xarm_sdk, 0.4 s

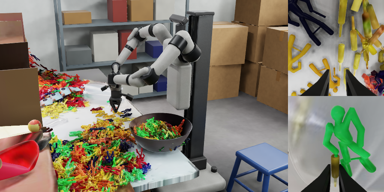R 273 -370 26, 3 13 -99, -31 -94 -13, 10. L 350 -128 57, 1 -1 -100, 43 90 0, 21. Camera 853 1689 836, -33 -88 -34, -93 36 0
right.set_servo_cartesian([272.8, -369.7, 25.6, -172.4, 0.7, -18.4])
right.set_gripper_position(98)
left.set_servo_cartesian([350.1, -127.7, 56.6, -179.9, 0.4, 154.6])
left.set_gripper_position(194)

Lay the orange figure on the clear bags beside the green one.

right.set_servo_cartesian([278.5, -370.4, 29.3, -172.3, 0.2, -18.8])
right.set_gripper_position(191)
left.set_servo_cartesian([349.5, -127.1, 55.5, -179.9, 0.3, 154.5])
left.set_gripper_position(188)
